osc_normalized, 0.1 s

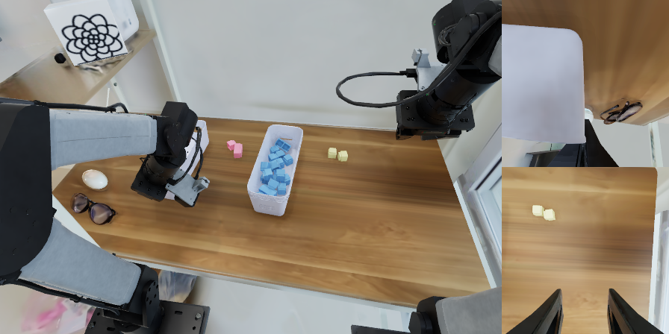R 323 -223 196, 41 1 -91, 1 -100 0, 40. L 260 307 72, 24 57 -79, -97 15 -19, 1. Camera -111 -11 550, 67 15 -73, 14 -99 -7

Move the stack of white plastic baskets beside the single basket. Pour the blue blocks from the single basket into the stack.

[0.000, 0.000, 0.000, 0.000, 0.000, 0.000, 0.18, -0.001, 0.001, 0.004, 0.000, 0.000, 0.000, 1.00]
